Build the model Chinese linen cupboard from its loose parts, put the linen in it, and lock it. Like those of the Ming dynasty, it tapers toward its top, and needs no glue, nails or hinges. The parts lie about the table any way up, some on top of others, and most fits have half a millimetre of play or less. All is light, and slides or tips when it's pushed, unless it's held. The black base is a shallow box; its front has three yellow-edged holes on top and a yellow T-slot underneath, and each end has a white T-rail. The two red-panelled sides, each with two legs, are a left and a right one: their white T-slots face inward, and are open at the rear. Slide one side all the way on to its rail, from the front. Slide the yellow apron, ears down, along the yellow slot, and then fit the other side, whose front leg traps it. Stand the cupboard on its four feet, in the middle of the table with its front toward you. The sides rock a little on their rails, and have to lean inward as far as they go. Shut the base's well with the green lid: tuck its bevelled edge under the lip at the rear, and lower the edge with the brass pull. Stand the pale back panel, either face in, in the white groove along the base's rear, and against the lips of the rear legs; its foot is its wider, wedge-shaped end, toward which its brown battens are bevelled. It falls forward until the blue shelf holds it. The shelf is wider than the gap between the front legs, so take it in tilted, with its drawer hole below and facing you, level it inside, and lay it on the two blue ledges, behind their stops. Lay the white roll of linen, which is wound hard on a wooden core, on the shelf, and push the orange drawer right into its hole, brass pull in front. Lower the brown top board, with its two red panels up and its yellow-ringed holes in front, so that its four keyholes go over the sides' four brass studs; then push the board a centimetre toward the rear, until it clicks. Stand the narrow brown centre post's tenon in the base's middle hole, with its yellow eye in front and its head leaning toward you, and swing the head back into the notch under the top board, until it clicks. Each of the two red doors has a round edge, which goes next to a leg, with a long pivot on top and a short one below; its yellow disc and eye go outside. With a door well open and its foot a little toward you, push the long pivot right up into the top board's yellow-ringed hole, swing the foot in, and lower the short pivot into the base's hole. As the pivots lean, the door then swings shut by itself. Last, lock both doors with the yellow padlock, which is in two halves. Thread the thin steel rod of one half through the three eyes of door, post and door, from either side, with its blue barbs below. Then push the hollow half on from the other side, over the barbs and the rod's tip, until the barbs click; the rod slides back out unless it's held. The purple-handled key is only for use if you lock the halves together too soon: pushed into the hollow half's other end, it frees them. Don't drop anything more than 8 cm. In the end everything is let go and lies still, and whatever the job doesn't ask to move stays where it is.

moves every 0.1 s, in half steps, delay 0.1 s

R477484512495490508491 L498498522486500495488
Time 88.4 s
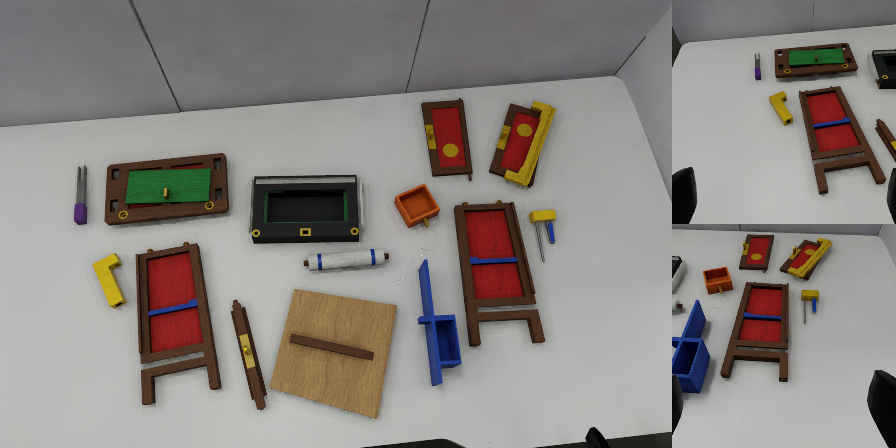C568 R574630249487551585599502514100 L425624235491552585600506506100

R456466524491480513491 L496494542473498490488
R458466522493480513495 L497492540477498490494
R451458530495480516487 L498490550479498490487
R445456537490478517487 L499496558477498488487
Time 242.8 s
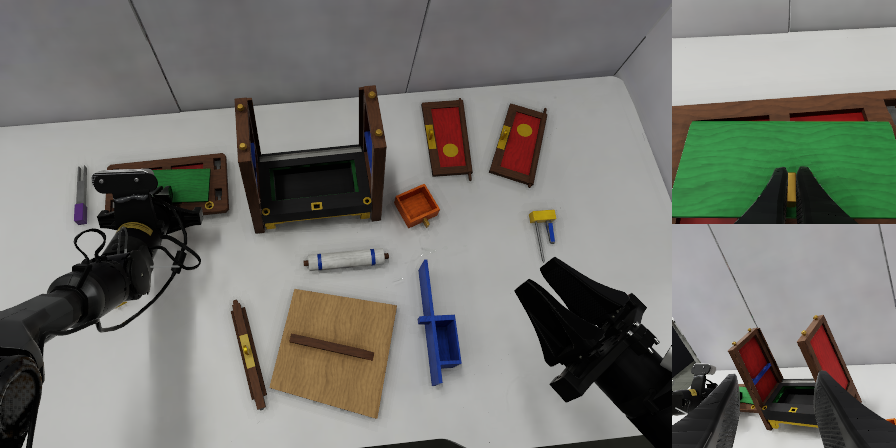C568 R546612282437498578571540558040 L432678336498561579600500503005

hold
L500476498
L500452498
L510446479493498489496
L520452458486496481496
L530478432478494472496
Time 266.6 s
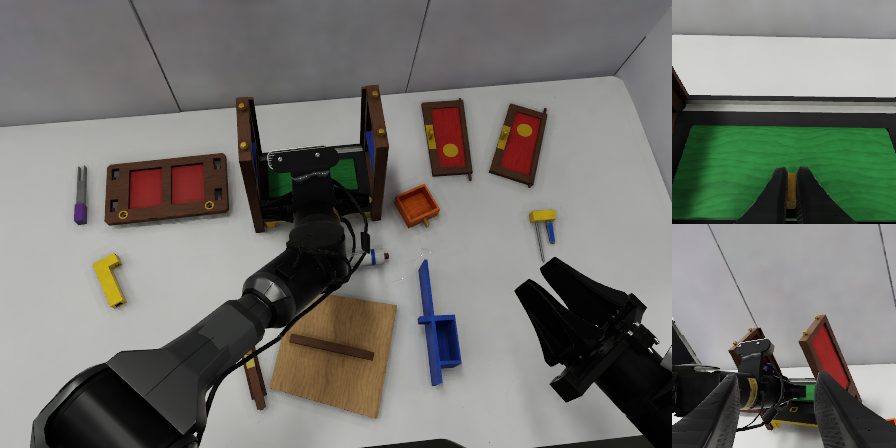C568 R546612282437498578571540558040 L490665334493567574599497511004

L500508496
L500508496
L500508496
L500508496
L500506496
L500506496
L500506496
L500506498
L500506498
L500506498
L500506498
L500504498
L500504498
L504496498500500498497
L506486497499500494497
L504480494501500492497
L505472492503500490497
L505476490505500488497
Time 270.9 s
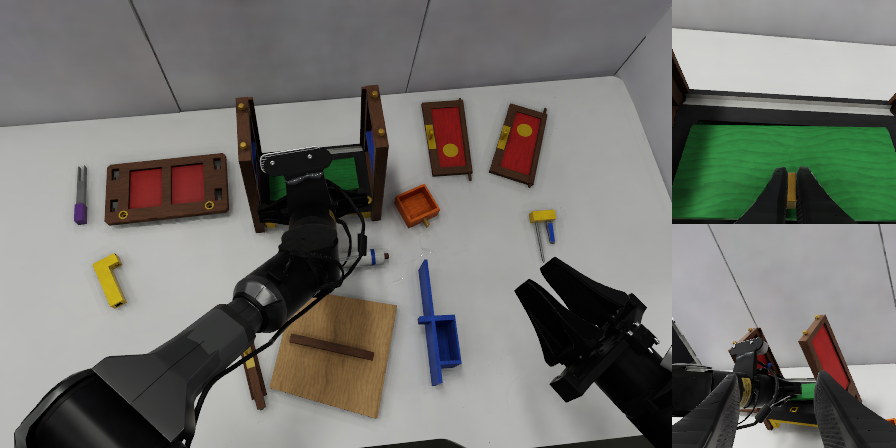C568 R546612282437498578571540558040 L491663333497567574599491512004

L490510495
L489512493
L486512495494500501497
L484514495494498503497
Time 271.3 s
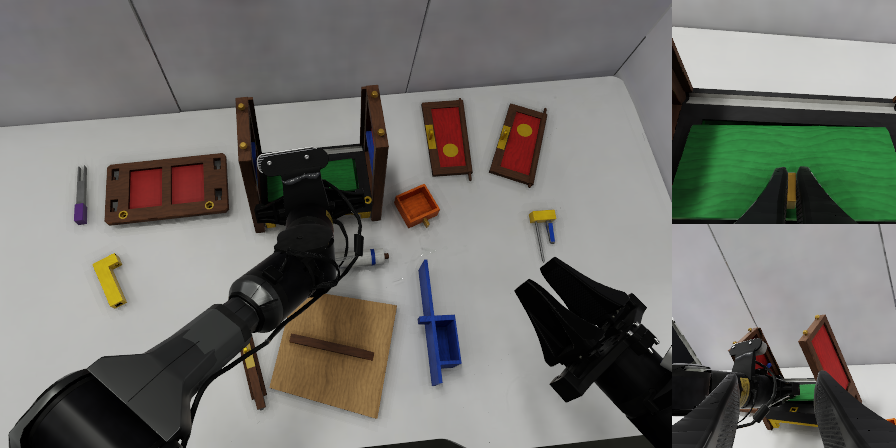C568 R546612282437498578571540558040 L489664333498568574599491512004

L495518494494498505497
L503522494494498505497
L509524493493500507497
L511528493493500509497
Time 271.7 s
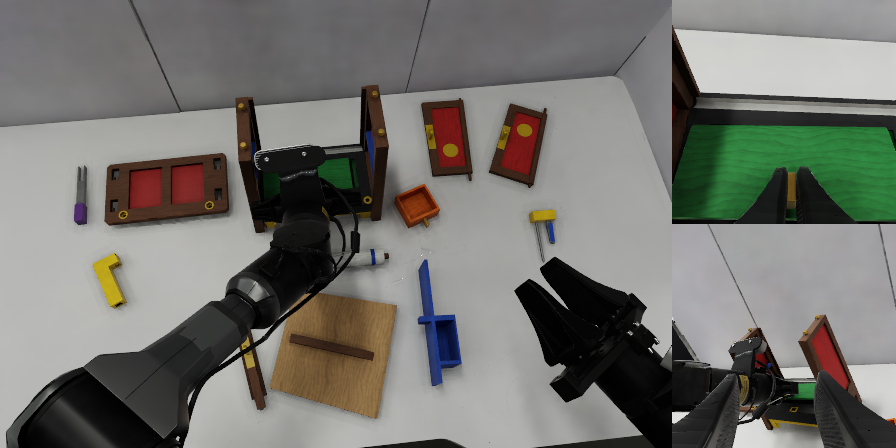C568 R546612282437498578571540558040 L488664333496568573599493512004

L511528493493500509497
L510520495496498506497
L512514497498500500497
L510514495
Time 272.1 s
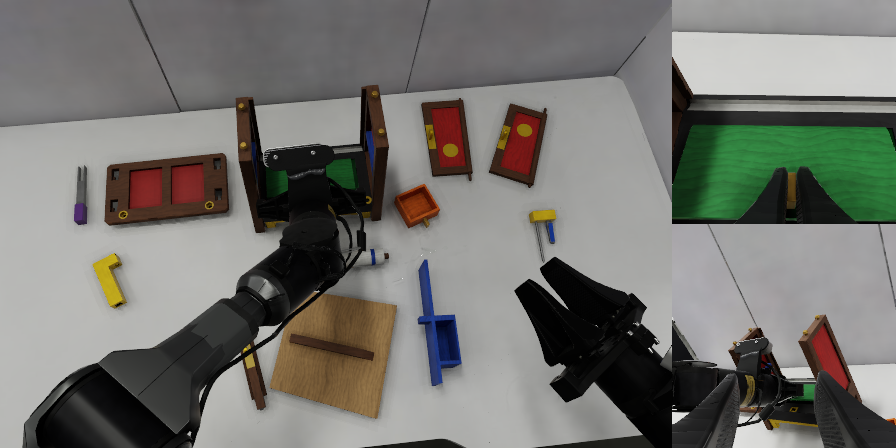C568 R546612282437498578571540558040 L490665334494569573599497511004

L509516493
L509516493
L509516493
L509516493
L509516493
L506514495
L504514494
L504512494
L502512496
L502512496
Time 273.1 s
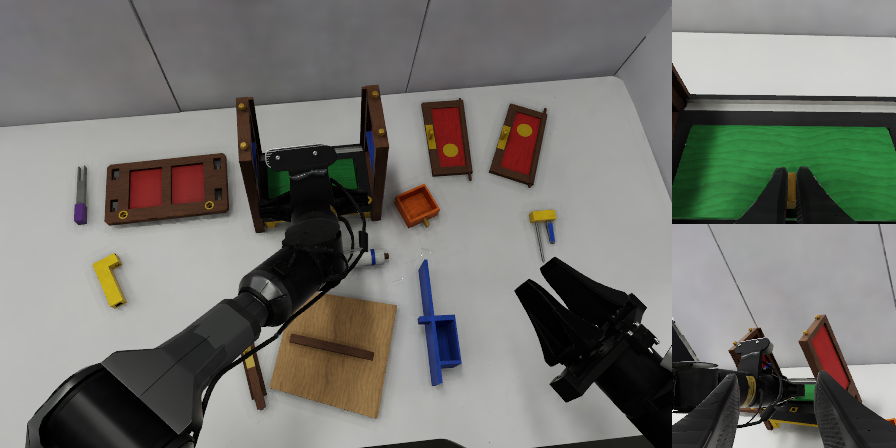C568 R546612282437498578571540558040 L490665334494568573599497511004

L502510496
L502510496
L502510496
L500508496
L502508496
L502508496
L500506496
L502506496
L500506498
L500506498
L500506498
L500506498
L504504496
L506504497496500498497
L509490493499502494497
L511474491503504490497
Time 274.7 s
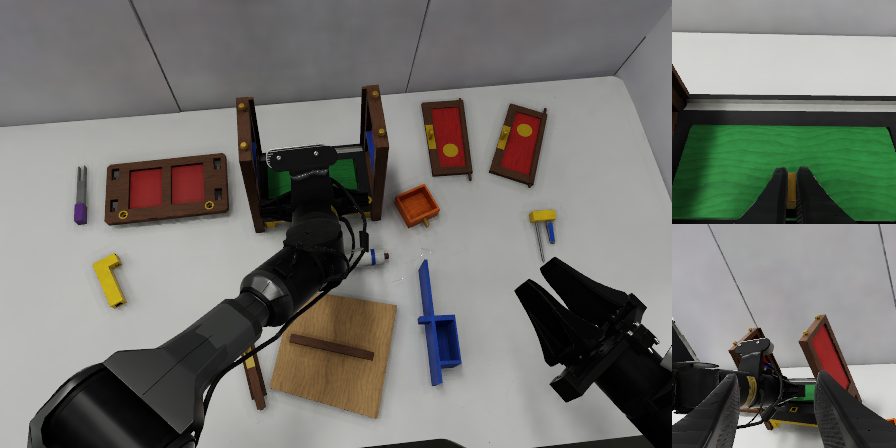C568 R546612282437498578571540558040 L490665334494568573599497511004

L509476489503500488497
L505478486503498488497
L503480492503498492497
L496470502
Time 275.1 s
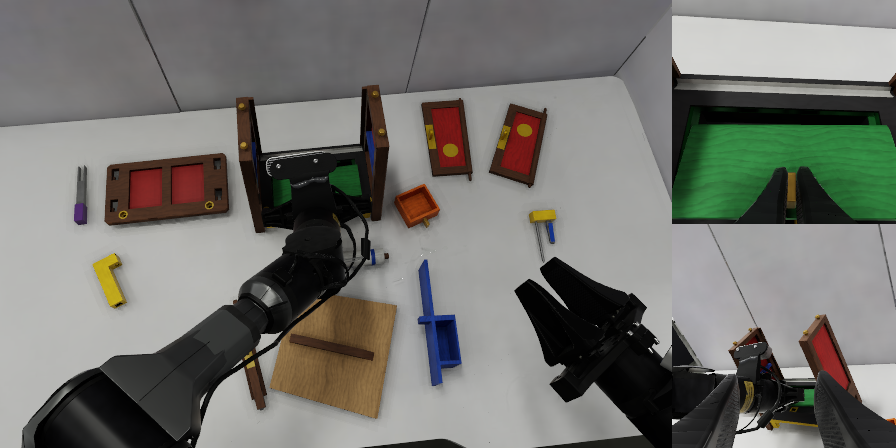C568 R546612282437498578571540558040 L492666331497570572599492511005

L496470506
L496470506
L496470506
L496470506
L495472508
L495474508
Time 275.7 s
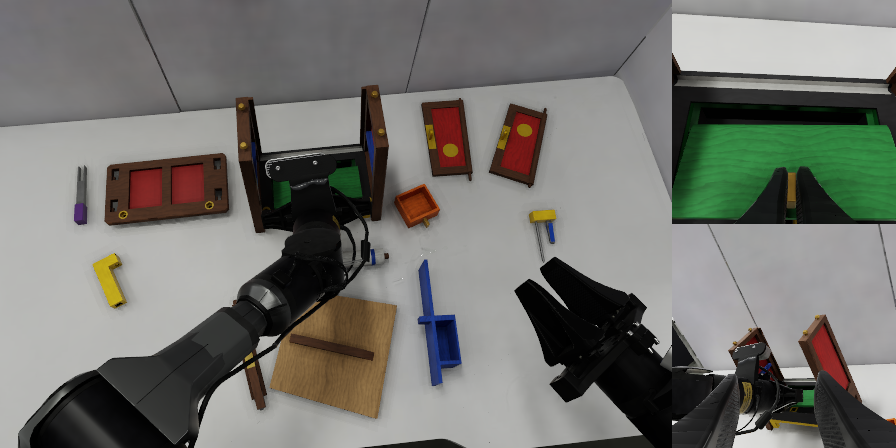C568 R546612282437498578571540558040 L492665331498570571599491511004

L495478510
L495482508
L495488508
L496492506
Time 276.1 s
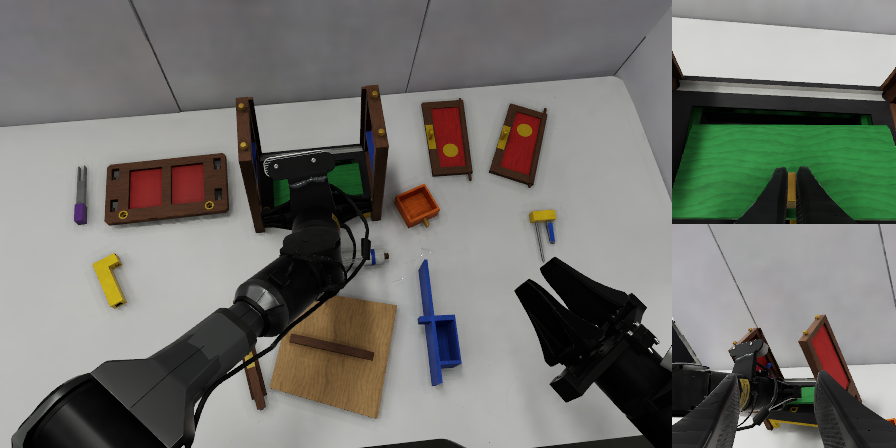C568 R546612282437498578571540558040 L492664331498569572599490512004

L496494506
L497494506
L497496506
L500496504
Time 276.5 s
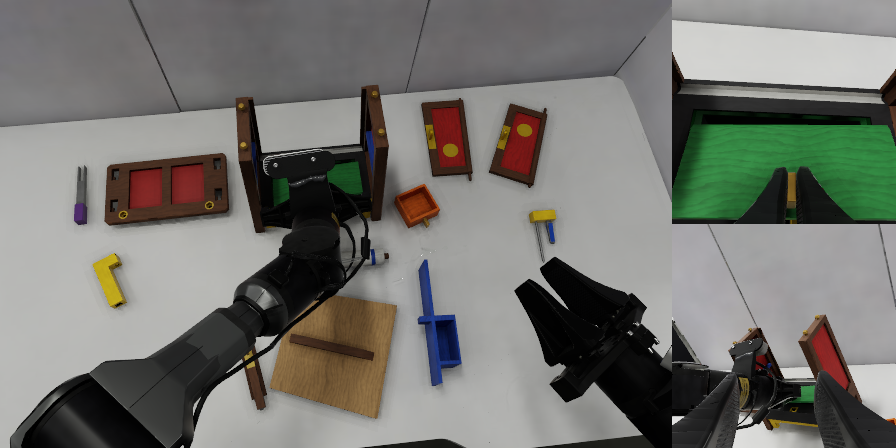C568 R546612282437498578571540558040 L492663331498569572599490511004

hold
hold
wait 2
L496508502
L496516504498500502497
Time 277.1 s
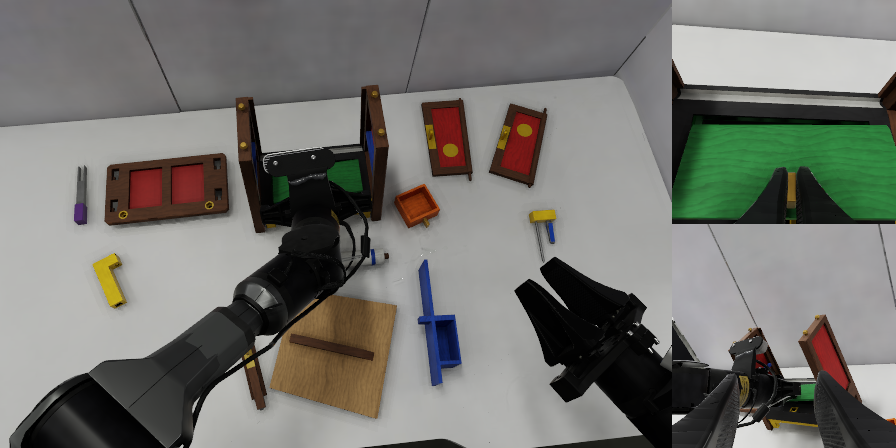C568 R546612282437498578571540558040 L492663332498569573599490511004

L494520503
L492524501494498503497
L490526499494496505497
L498522496494498503497
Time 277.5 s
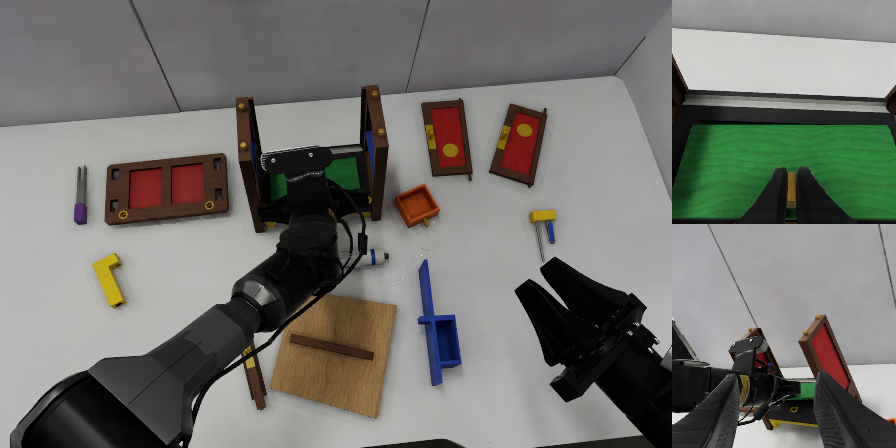C568 R546612282437498578571540558040 L491663333498568573599491511004

L505516492494500499497
L505514492494500499497
L503514492
L503514494
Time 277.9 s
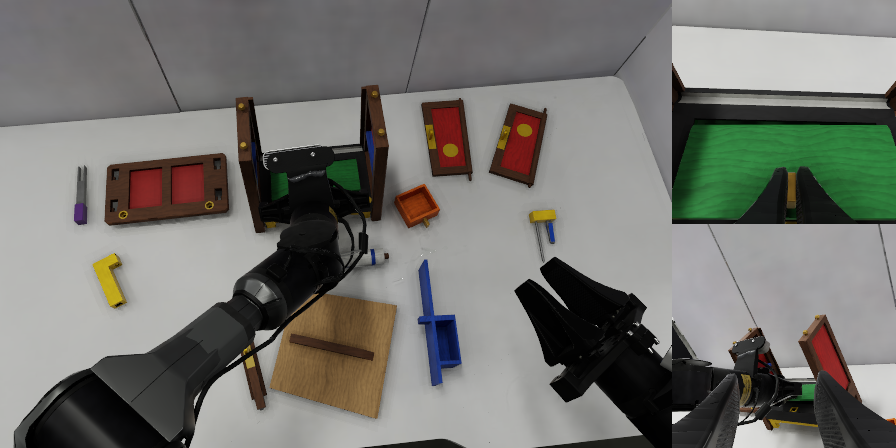C568 R546612282437498578571540558040 L491663333498569572599492510004

L503514494
L503514494
L503514494
L503512494
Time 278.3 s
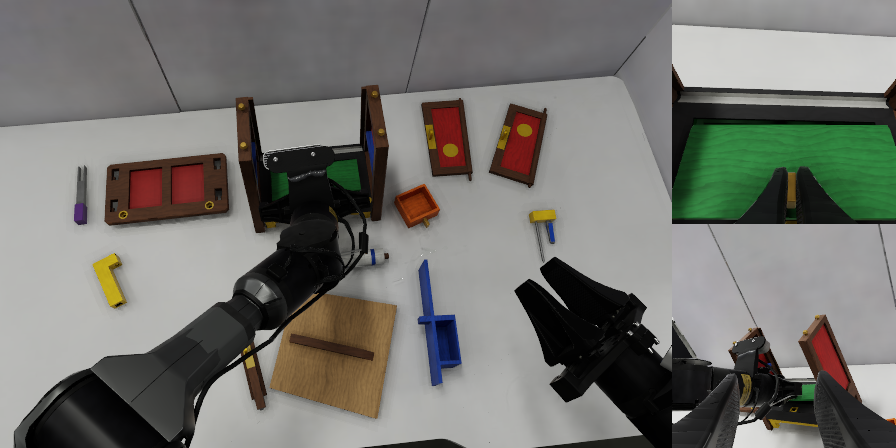C568 R546612282437498578571540558040 L491664332498570572599492511004

L502510496
L502506496
hold
hold
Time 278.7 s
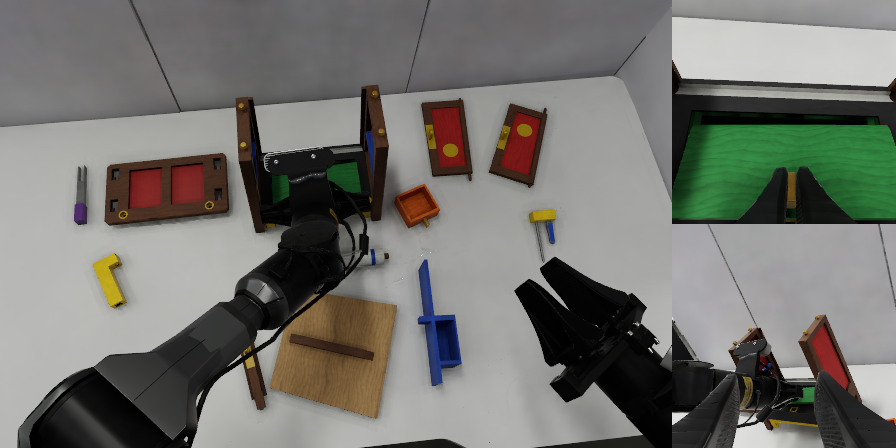C568 R546612282437498578571540558040 L492665332498570571599492511004

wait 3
L496494500500500498497
L494490499
L492492499
L490492501
L494496501500500502497
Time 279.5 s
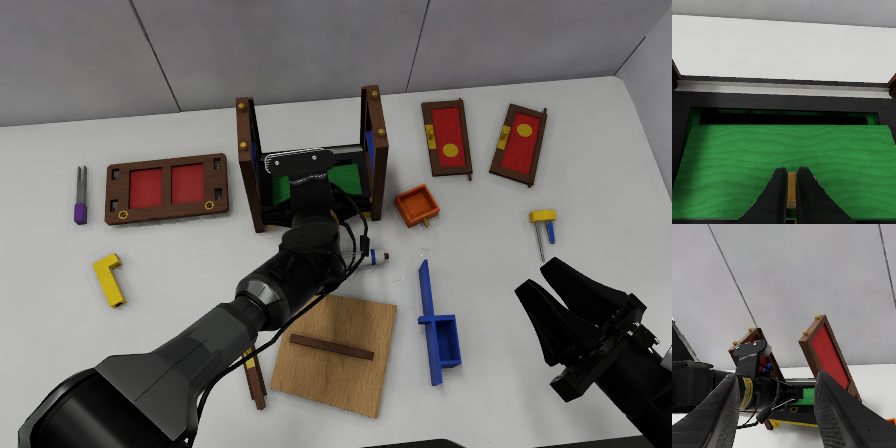C568 R546612282437498578571540558040 L492665331498571571599492511004

L496502502499500506497
L500504502497500508497
L502504502497500510497
L502506502499502510497
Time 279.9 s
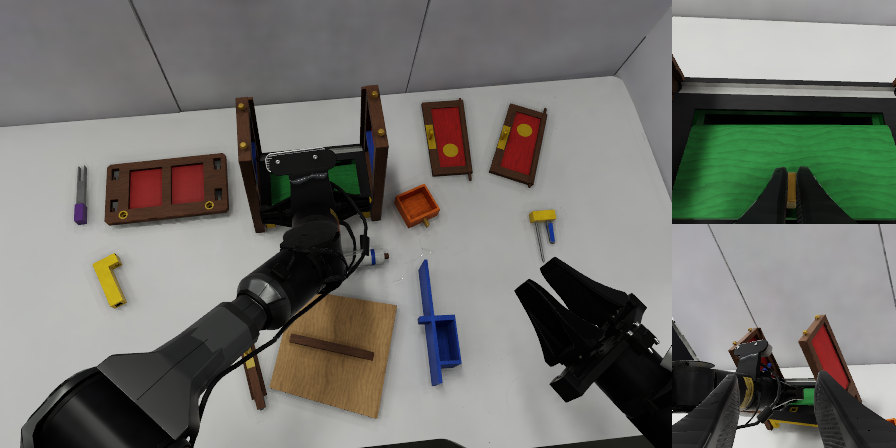C568 R546612282437498578571540558040 L491665332496571570599495511004

L499506506499500506497
L495504512
L495502510
L495500508
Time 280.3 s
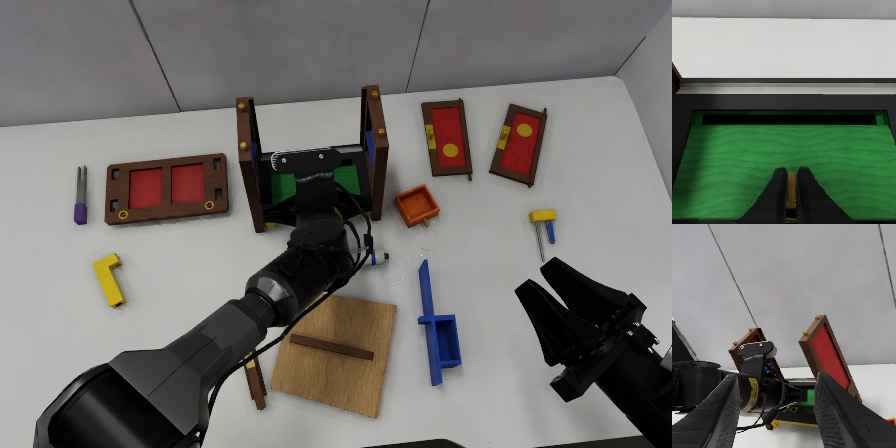C568 R546612282437498578571540558040 L491666332493571570599498511004

L496500506
L496500506
L496500504
L496500504
L496500504
L498500504
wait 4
L500500504504500500496
L499502508
L495502512506498501496
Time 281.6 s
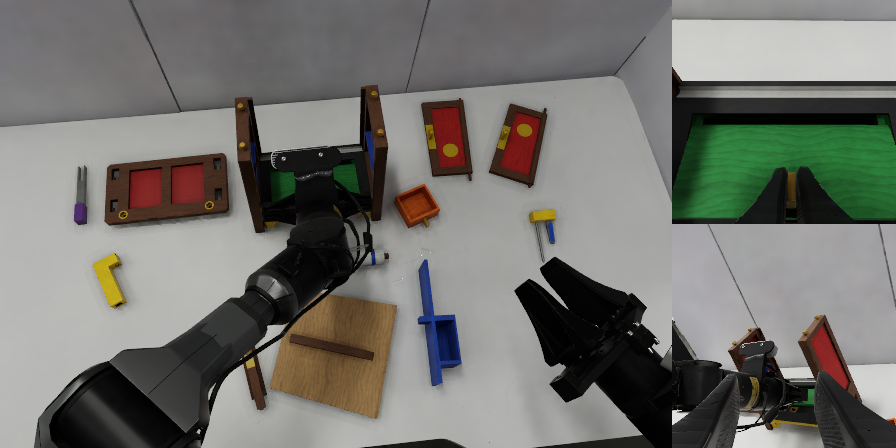C568 R546612282437498578571540558040 L491667333493571570599499511005

L493502515506498501496
L495502512
L497500512
L499502510
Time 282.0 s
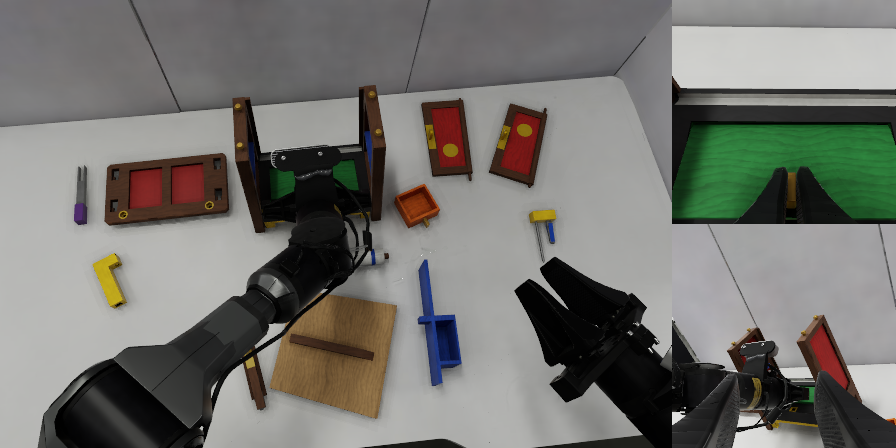C568 R546612282437498578571540558040 L491667334493570571599499512005

L499502508
L499502506
L500500504
hold
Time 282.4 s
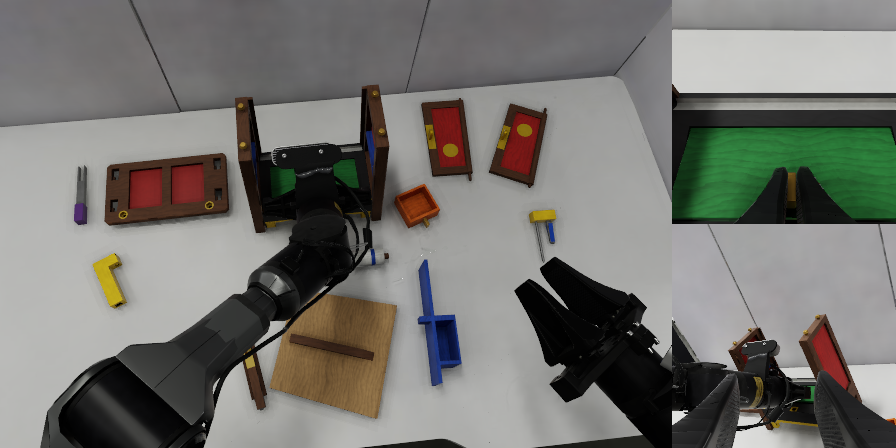C568 R546612282437498578571540558040 L491667335493569572599499511005

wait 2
L502504498504500500496
L507506493
L505508490506502501496
L505508492506502503496
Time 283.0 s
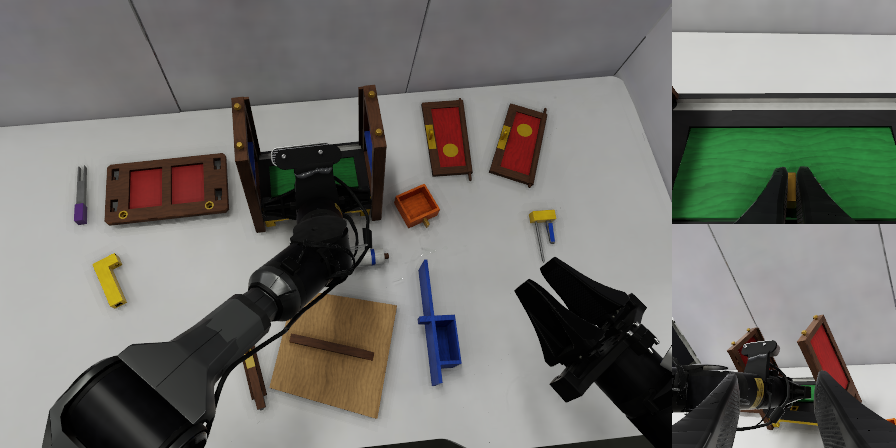C568 R546612282437498578571540558040 L491667336492568573599499512005

L505508492508500503496
L501506492508500503496
L499506492510500505496
L501506492510500503496
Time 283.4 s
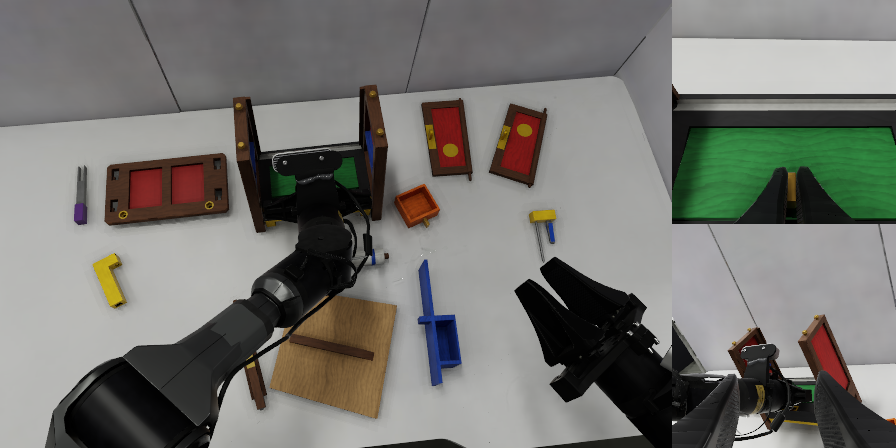C568 R546612282437498578571540558040 L491667336492565576599499512005

L503506492510500503496
L501506492510500503496
L501506492510500505496
L501506494512500503496
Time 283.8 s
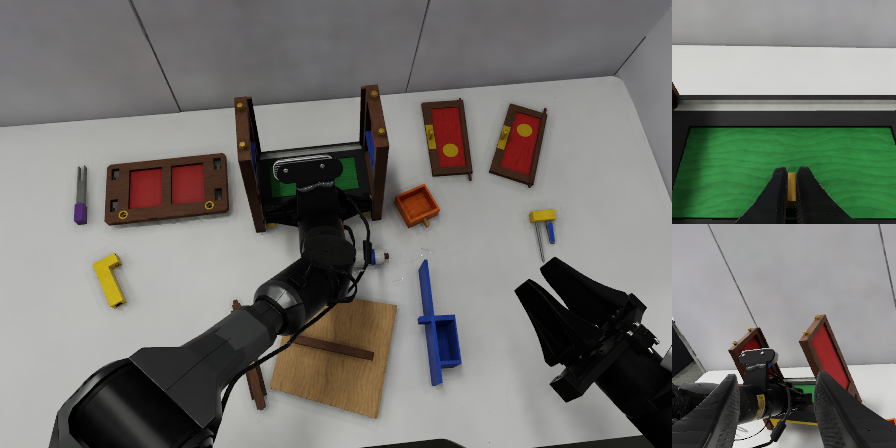C568 R546612282437498578571540558040 L491668335491560579599499512005

L502504496512502503496
L502502496508502503496
L502502496
L500500496
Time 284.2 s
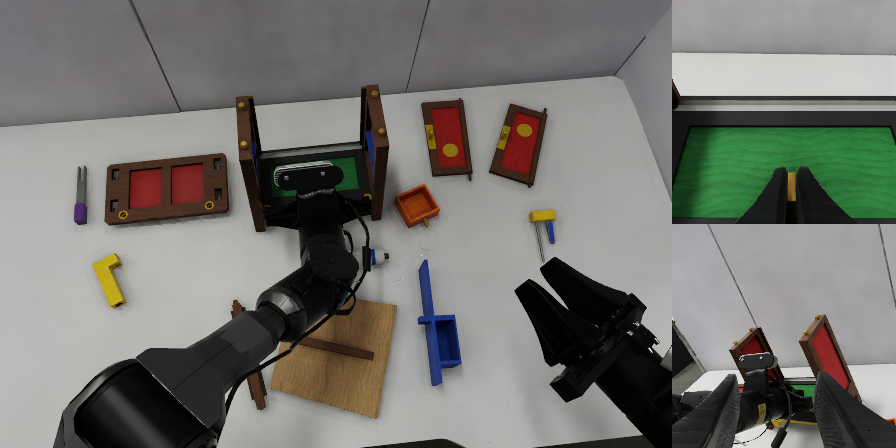C568 R546612282437498578571540558040 L491669335492556582599498511005

L501500494
L501500494
L500500496
L502500496
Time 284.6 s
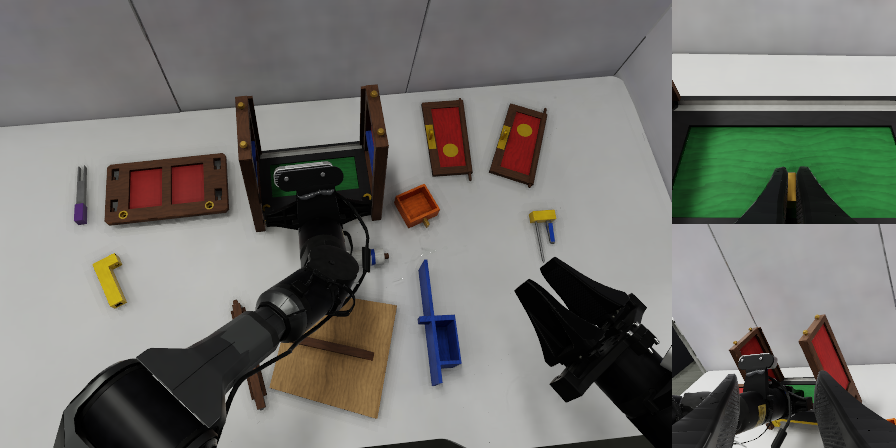C568 R546612282437498578571540558040 L491669336492556583599498511005

L502500496
L502500496
hold
hold
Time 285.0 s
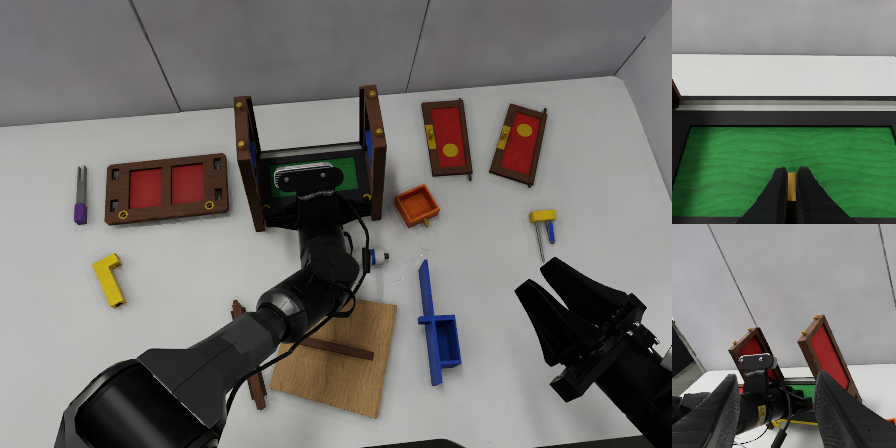C568 R546612282437498578571540558040 L491669335491556583599499511005

hold
L502492496502500498496
L503484494
L501490492
L499496490
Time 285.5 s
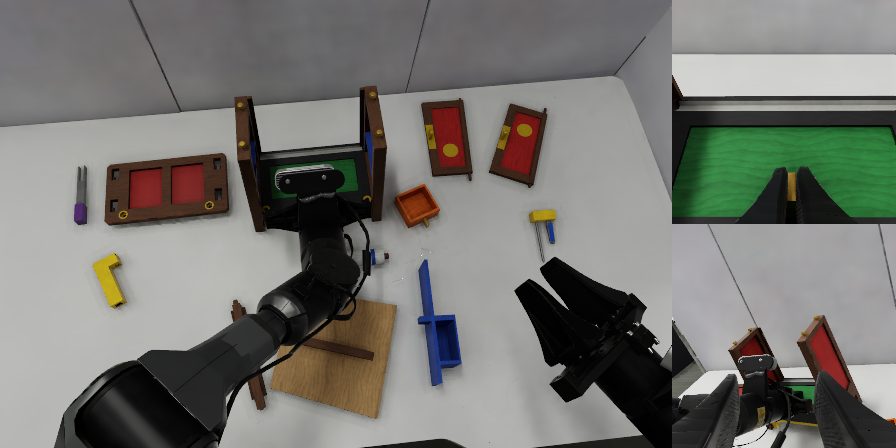C568 R546612282437498578571540558040 L491669334491555583599500511005

L499500492500498498496
L498500496
hold
hold
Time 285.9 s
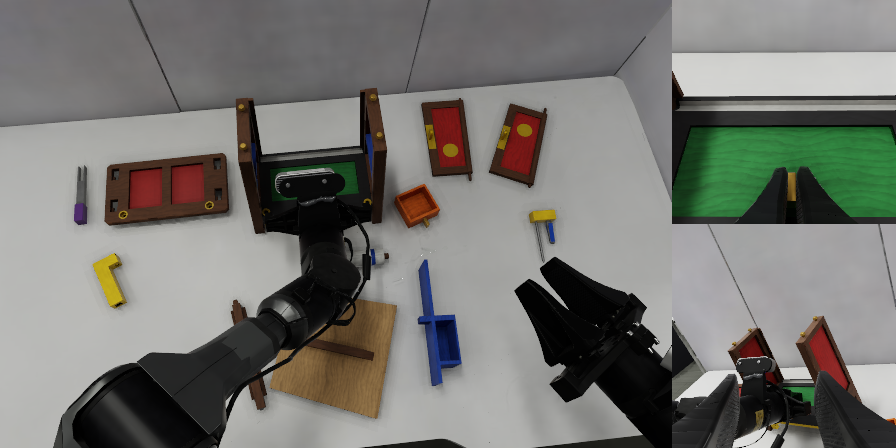C568 R546612282437498578571540558040 L491669334491555583599500510005

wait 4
L498498496
L499496494
L501496492500500500496
L501496492
L501498494
hold
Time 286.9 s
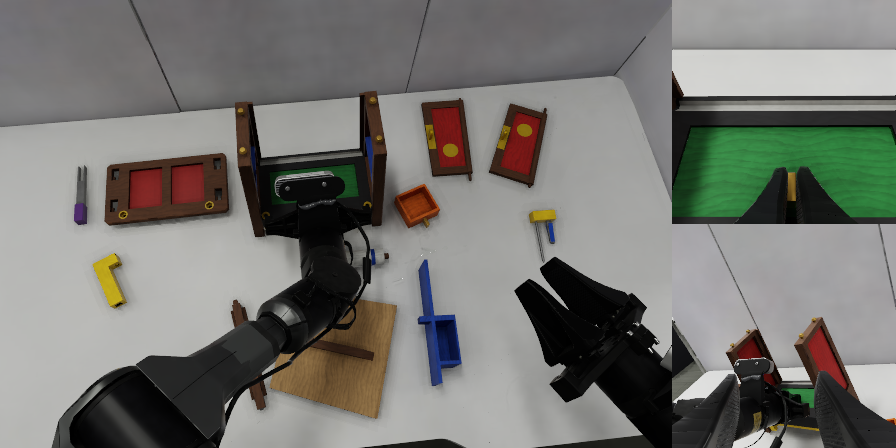C568 R546612282437498578571540558040 L491669332491556583599500511005

hold
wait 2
L500498498
L501498494
L501498492
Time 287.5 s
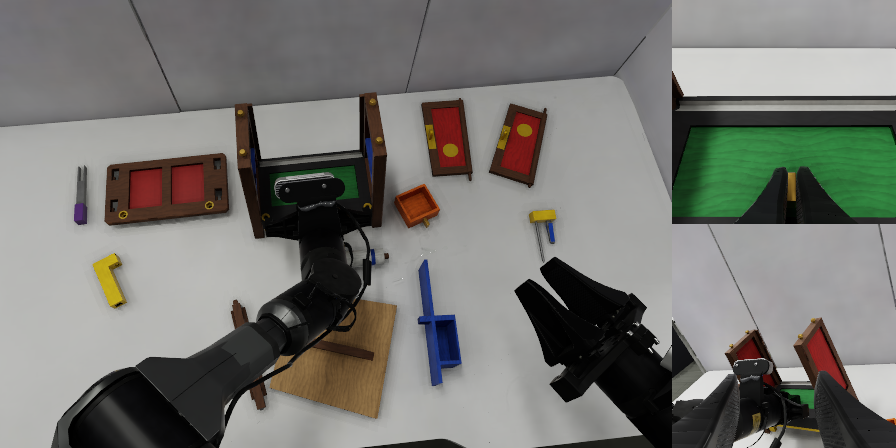C568 R546612282437498578571540558040 L491669332491556583599500511005

L501500492
L501500494
hold
hold
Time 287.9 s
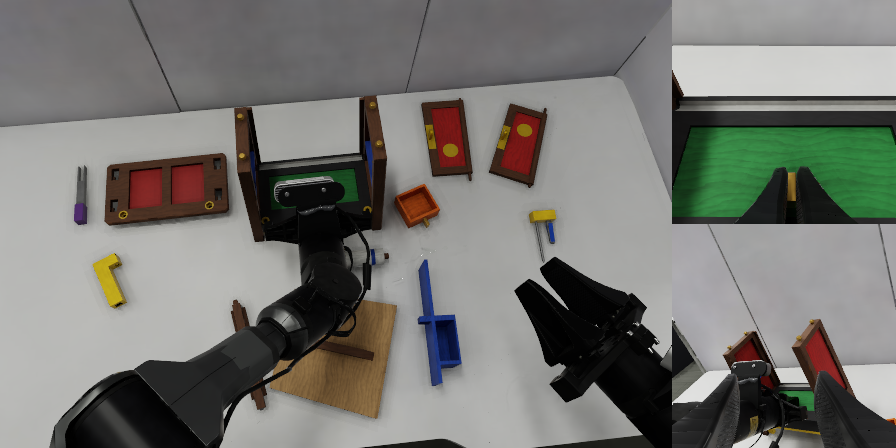C568 R546612282437498578571540558040 L491668330491556583599500511005

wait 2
L500498502500500502518
L500498502500500502518
L500498502500500502513
L498498504
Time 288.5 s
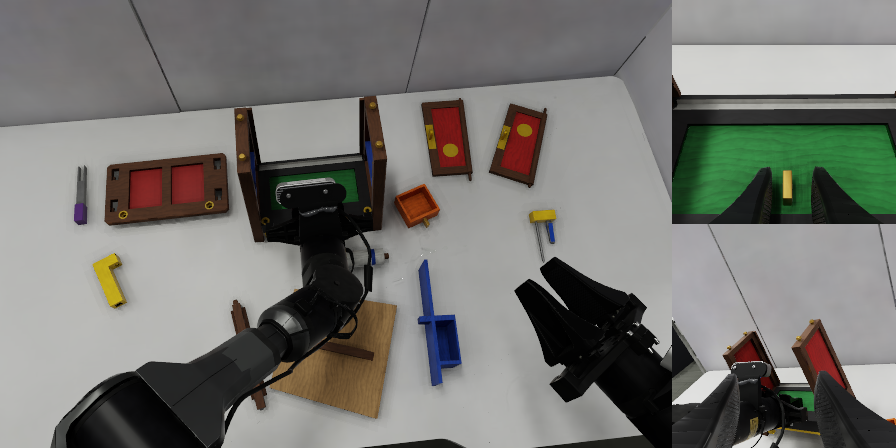C568 R546612282437498578571540558040 L492669330491556583599500511021

L496498504
L496498504
L498498504
L498498504
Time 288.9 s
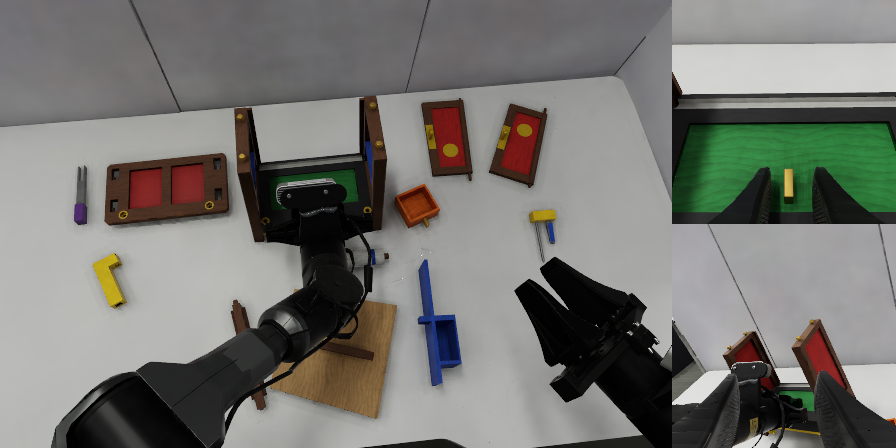C568 R546612282437498578571540558040 L491669330491556582599500511021

L498498504
R506504525501506486500
R514510549502512472500
R514516565503516460500 L499492488
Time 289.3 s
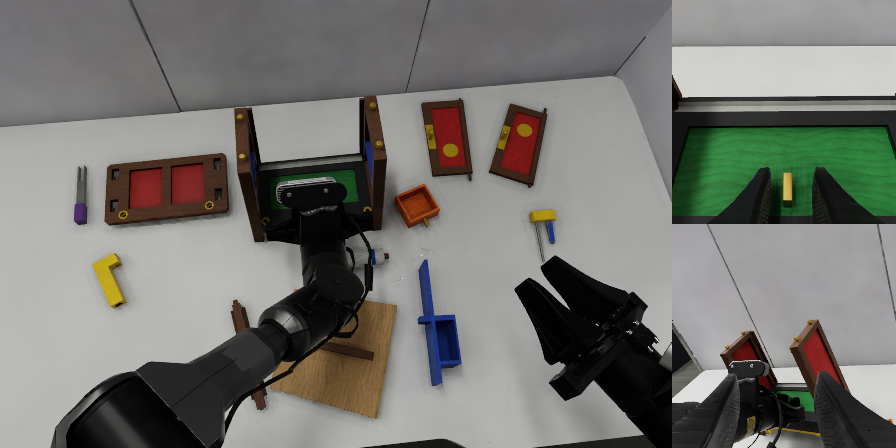C568 R546612283438499579573537557040 L491668330491556583599500511021

R514524569502518454500 L502480474
R506530565500514452496 L506472450
R503532562498510452500 L510470433496500500500
R495534554498506452500 L505470420494498499500
